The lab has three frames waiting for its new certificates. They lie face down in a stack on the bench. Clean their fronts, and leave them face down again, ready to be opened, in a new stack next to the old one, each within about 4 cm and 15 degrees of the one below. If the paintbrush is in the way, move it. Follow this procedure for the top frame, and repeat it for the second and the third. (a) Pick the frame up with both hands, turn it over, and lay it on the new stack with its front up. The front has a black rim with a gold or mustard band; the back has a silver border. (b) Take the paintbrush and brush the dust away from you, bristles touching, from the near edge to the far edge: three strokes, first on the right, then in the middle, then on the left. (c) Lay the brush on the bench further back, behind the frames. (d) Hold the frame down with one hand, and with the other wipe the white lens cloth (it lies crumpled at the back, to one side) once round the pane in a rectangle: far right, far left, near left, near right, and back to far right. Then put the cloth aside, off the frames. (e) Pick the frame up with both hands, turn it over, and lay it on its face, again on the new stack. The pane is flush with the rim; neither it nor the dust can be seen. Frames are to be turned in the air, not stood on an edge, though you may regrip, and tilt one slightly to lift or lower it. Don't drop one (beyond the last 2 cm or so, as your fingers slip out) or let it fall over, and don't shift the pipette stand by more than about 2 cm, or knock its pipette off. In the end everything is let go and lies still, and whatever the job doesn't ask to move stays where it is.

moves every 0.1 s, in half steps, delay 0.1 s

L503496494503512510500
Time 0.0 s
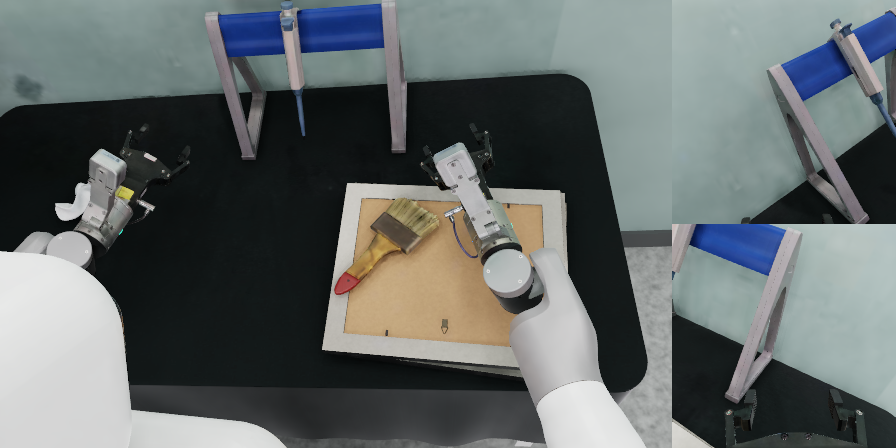C559 R519687395479508597592468522070e546662255 L403686408536510593584540463070e352660275

L506494487505526522500
L504492483508530527500
L508490483507530525500
L516494480507532525500
L518492480507530525500
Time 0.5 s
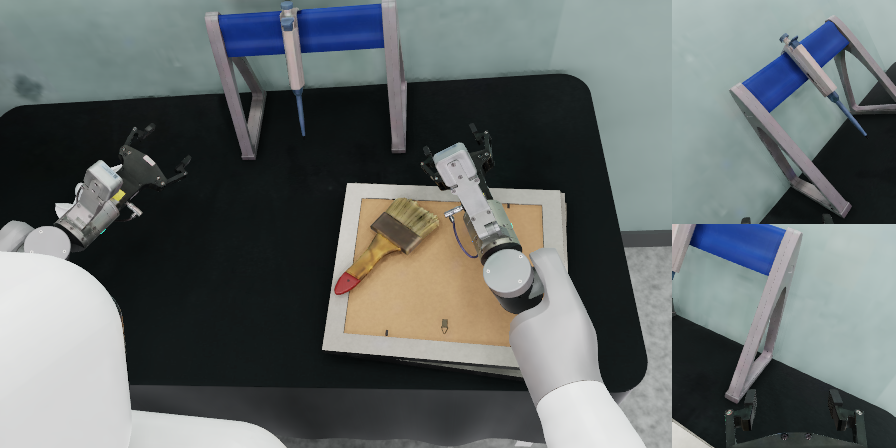C559 R519687395479508597592468522070e546662255 L406684404555514583565556448070e346654277

L523494477507530525500
L529492476509532525500
L533492476511532525500
L533492476511530525500
L539494473509530525500
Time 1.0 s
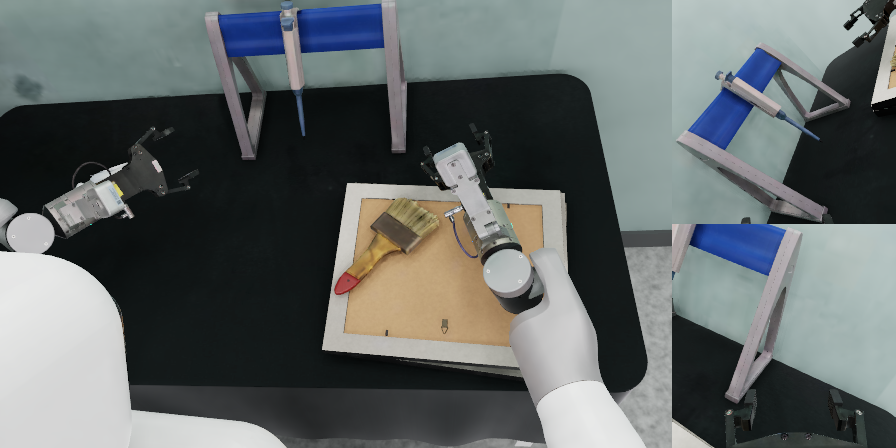C559 R519687395479508597592468522070e546662255 L414683397572522566534572439070e342649282

L543492470511532523500
L546490470513532523500
L546492470511530523500
L552490469511532523500
L554492469513532523500
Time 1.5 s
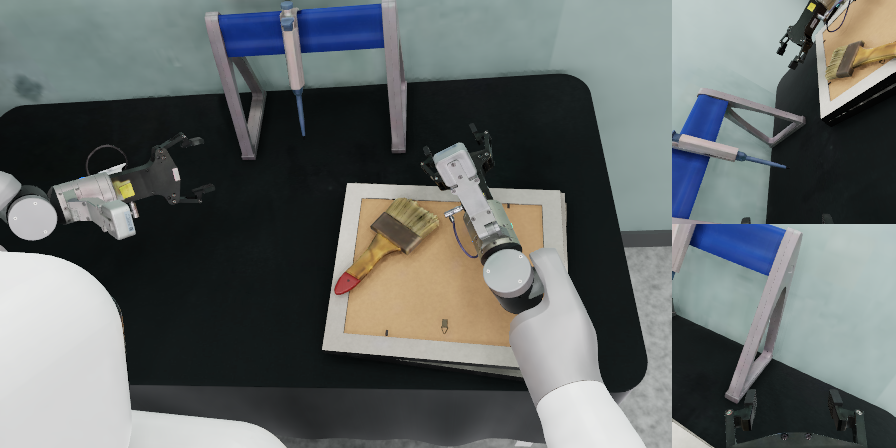C559 R519687395479508597592468522070e546662255 L425682389582534547500581441070e342645287

L558492468513530523500
L560492466513532523500
L562490466515532522500
L560492468515532522500
L562494466513532521500
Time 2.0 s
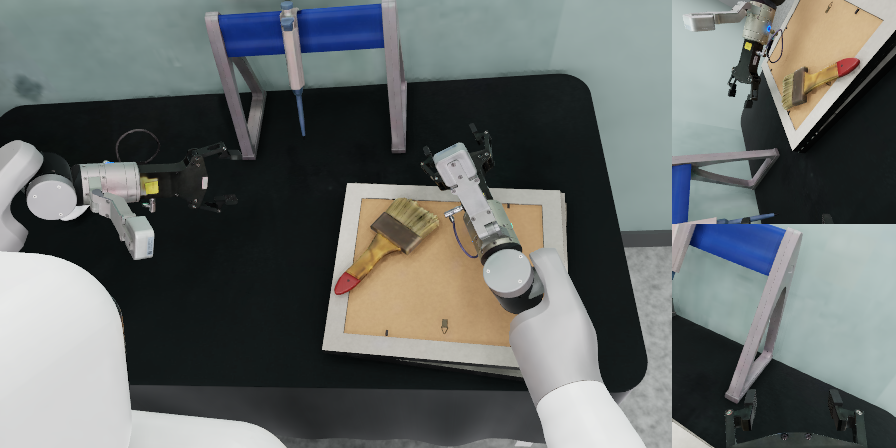C559 R519687395479508597592468522070e546662255 L438681381584547528468584455070e345643294

L562494468515530520500
L562494466515532522500
L562494466515532522500
L563494470515530522500
L562496468515530522500
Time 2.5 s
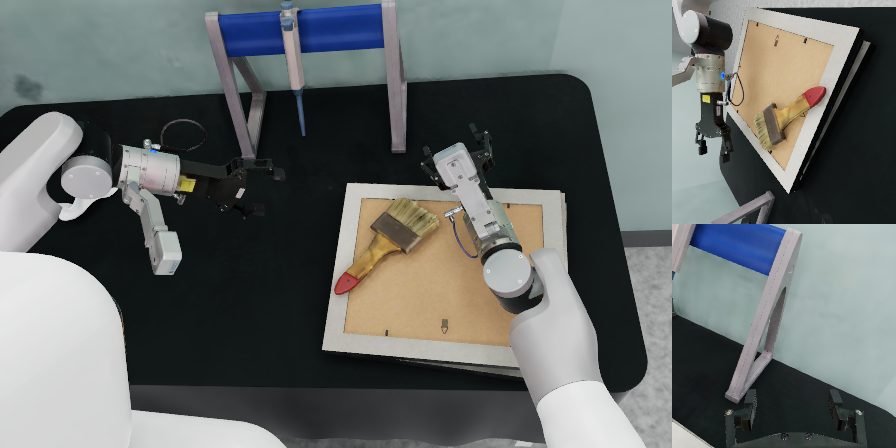C559 R519687395479508597592468522070e546662255 L453681372578562512442578478070e353642303

L560496468517532522500
L559498470517532524500
L557498472515530524500
L555498475515530524500
L549502475517530524500
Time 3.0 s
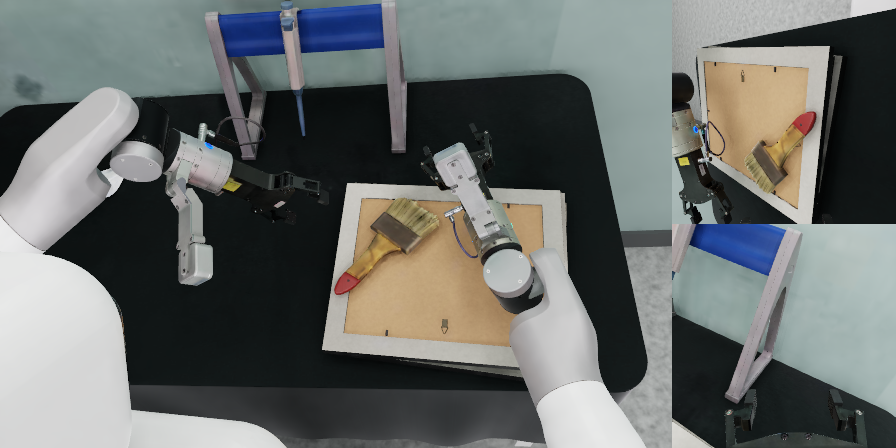C559 R519687395479508597592468522070e546662255 L467682365565576502424565506070e364639313

L548502478517528524500
L544504478517528524500
L544504480517528524500
L538506483517528524500e553452535
L534506483515526524500e549442536
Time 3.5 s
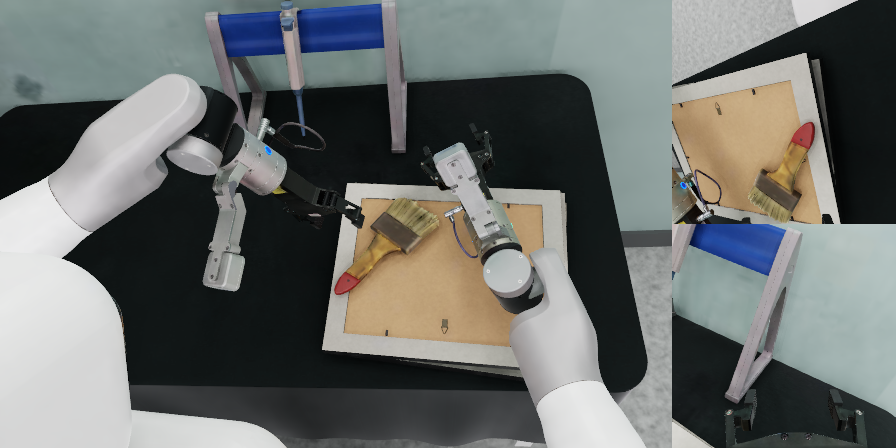C559 R519687395479508597592468522070e546662255 L478683359547588500417544534070e378634321

L515502494512516517500
L513502494512516517500
L513508494513518521500
L519504491510518517500e539450519
L512506496510516517500e533442518
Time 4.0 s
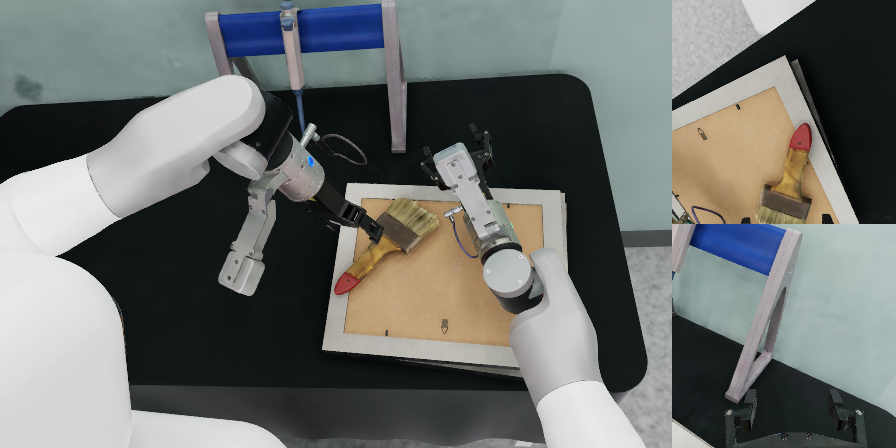C559 R519687395479508597592468522070e546662255 L483684356532595503419526552070e389625326

L504506503515516520500
L508506499512516519500
L508508497513520521500e547454506
L504512499517524526500e555444505
L501504504512516519500
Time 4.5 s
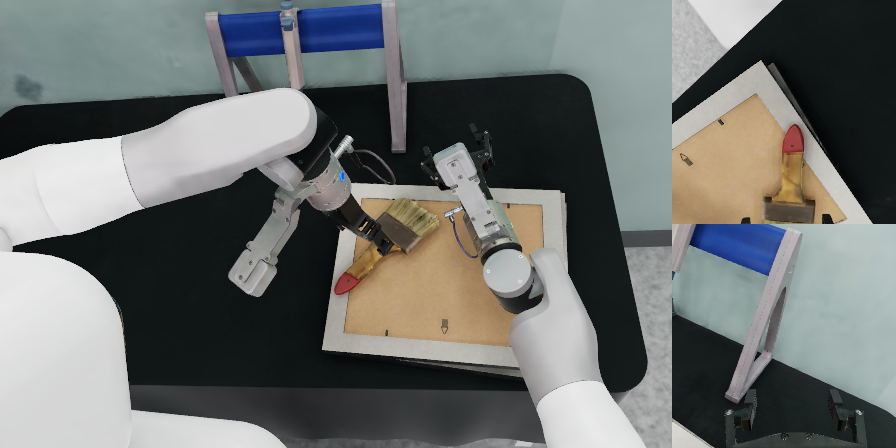C559 R519687395479508597592468522070e546662255 L485687355517598509425507566070e398615329

L501500504505504505500
L497500504
hold
hold
hold
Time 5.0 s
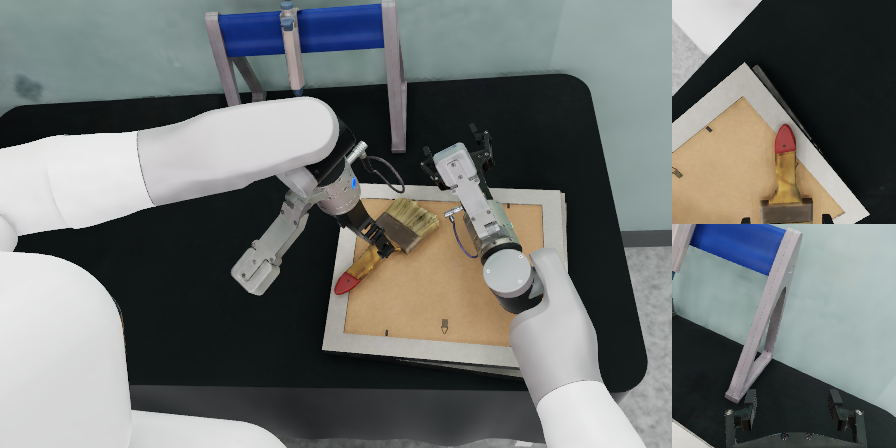C559 R519687395479508597592468522070e546662255 L485687355513598512428501570070e401611329

L498506500
L496512499
L496516497
L495516495e502484502
L495516495e502482502
L492512501502502502500
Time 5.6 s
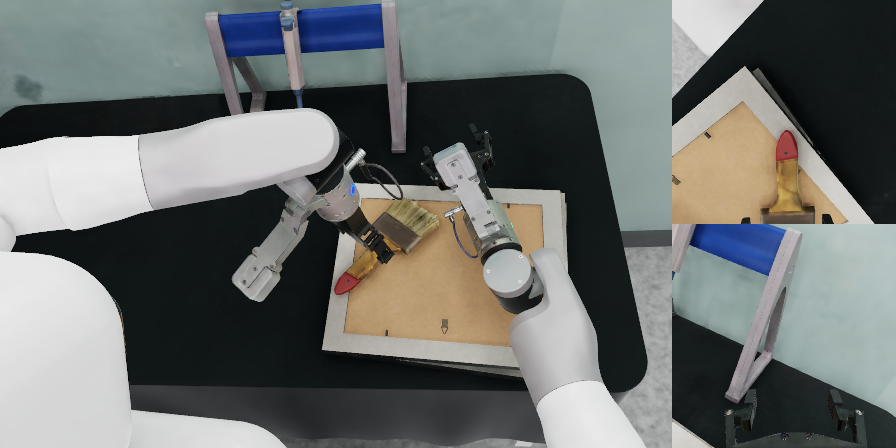C559 R519687395479508597592468522070e546662255 L484690355513598512428501569070e401611329

L496514499
L496514497
L498516496
L498516498
L498516498
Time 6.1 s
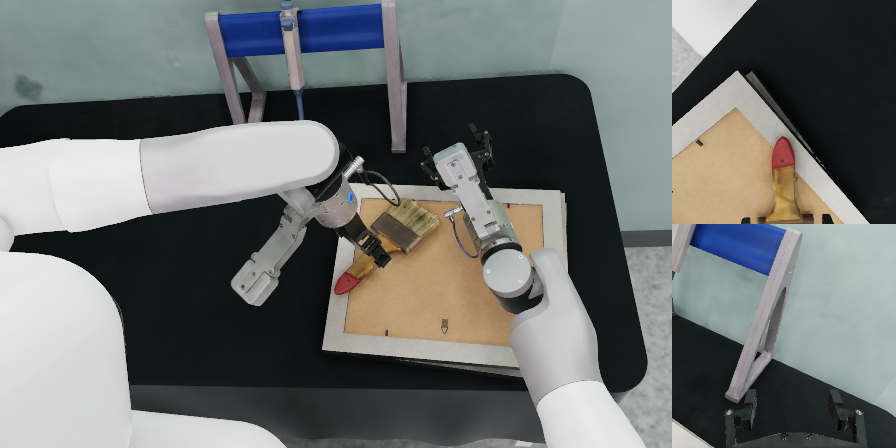C559 R519687395479508597592468522070e546662255 L483693355513598513429500570070e401611329

L498516498
L498516498
L500518498
L500518500498500502500
L500516498e508500499
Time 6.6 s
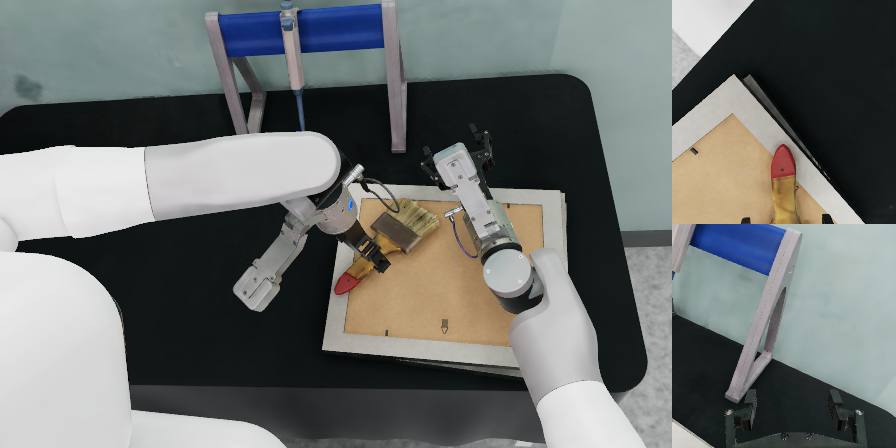C559 R519687395479508597592468522070e546662255 L483697355512598513429500570070e401613329

L500510498
L500510500
L500512502
L500516500
L500518498
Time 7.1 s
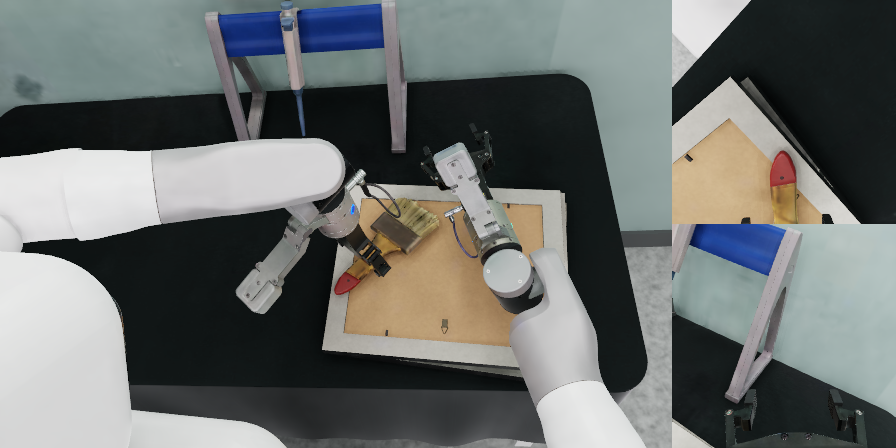C559 R519687395479508597592468522070e546662255 L483700355512599512429500570070e402614328

L502516498
L502516498
L502516498
L500518498
L500512498
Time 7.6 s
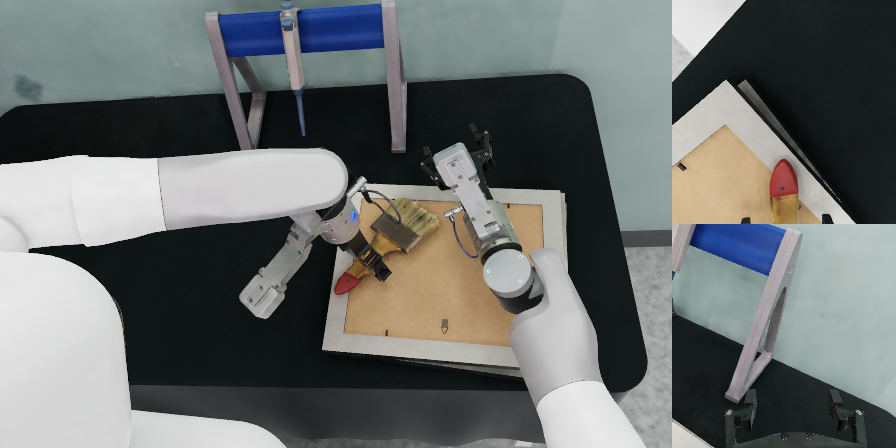C559 R519687395479508597592468522070e546662255 L483704354512599512429500570070e402616328

L500510498
L502510500
L502512500
L502512500
L500512498
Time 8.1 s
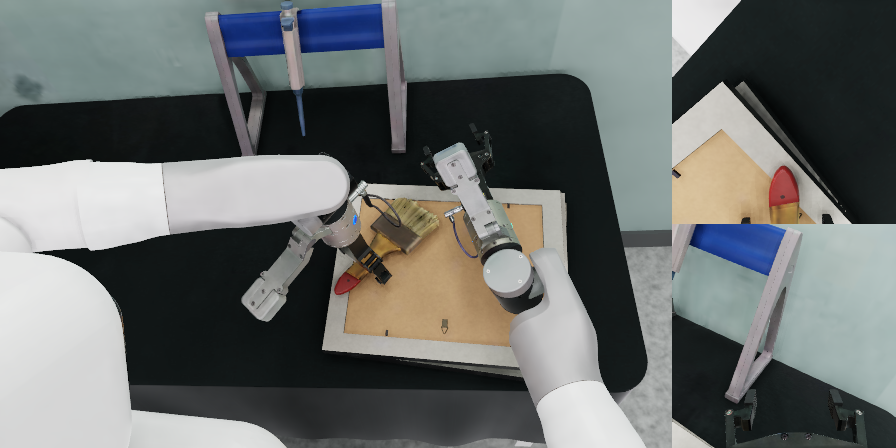C559 R519687395479508597592468522070e546662255 L483706355512599512429500570070e403617328

L500512498
L500512498
L502512500
L500500500
L500500500
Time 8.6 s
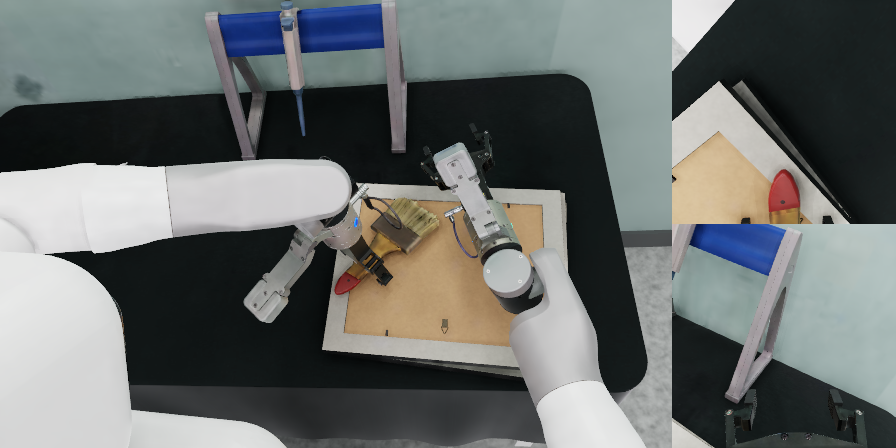C559 R519687395479508597592468522070e546662255 L483708355512598512429500570070e403618327

hold
hold
L500498500500500500482
L500496500500500500482
L500498498500500500460
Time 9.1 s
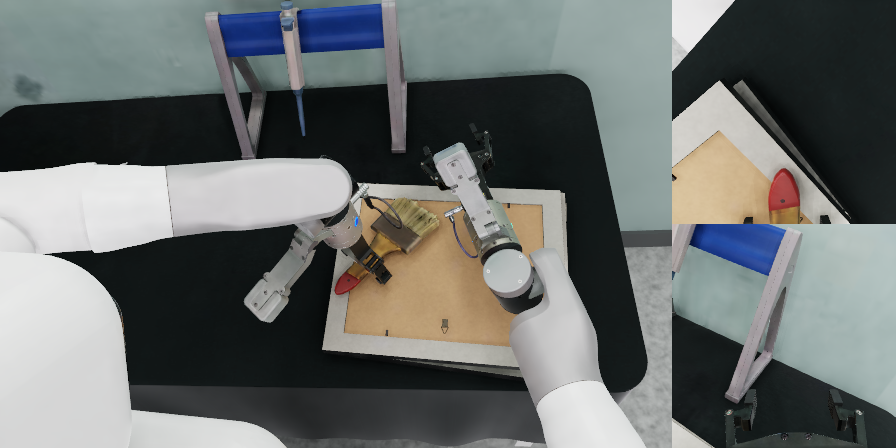C559 R519687395479508597592468522070e546662255 L483707355512599512429500570060e404618327

L500500498500500500460
L500500498500500500460
L500502498500500500465
L498502500500500500465
L498500500500500500465
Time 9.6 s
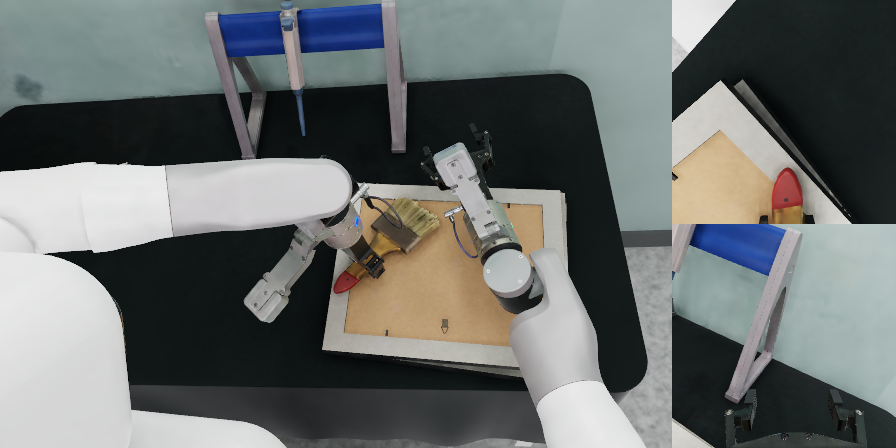C559 R519687395479508597592468522070e546662255 L483707355512598513429500570036e403617328

L500460500
L500420500
L505434505
L503474506
hold
hold
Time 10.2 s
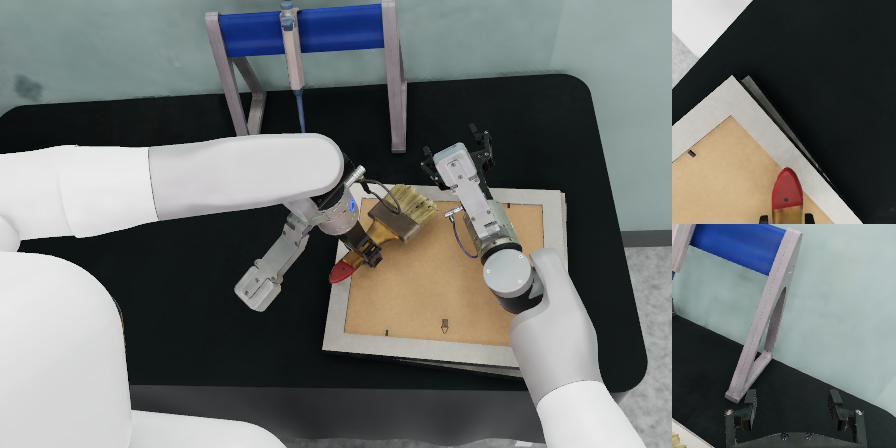C559 R519687395479508597592468522070e546662255 L483697355512598512429500570036e401612329

hold
L502492502495486491490
L500484502491472481490
L497480504491468479490
L496480501489468479490
L494480503489468479490
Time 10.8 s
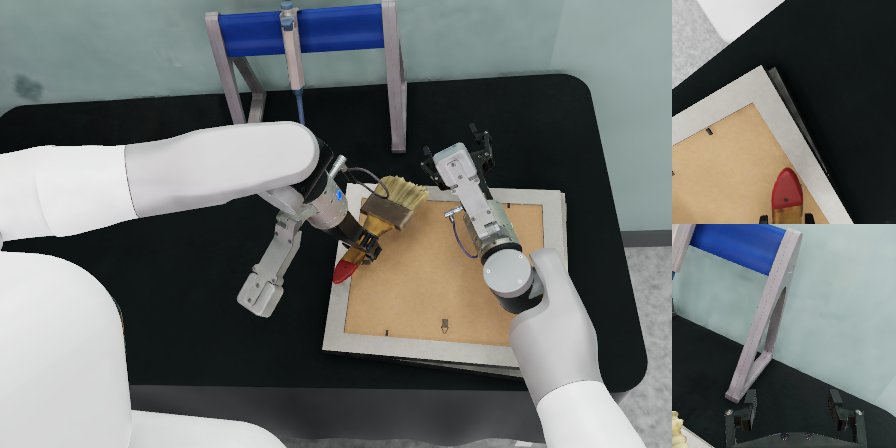C559 R519687395479508597592468522070e546662255 L483694355522597510418513556036e394613329

L491482505489468479490
L489482506487468479490
L489482506488468481490
L487482508488466481490
L487482508487466479490
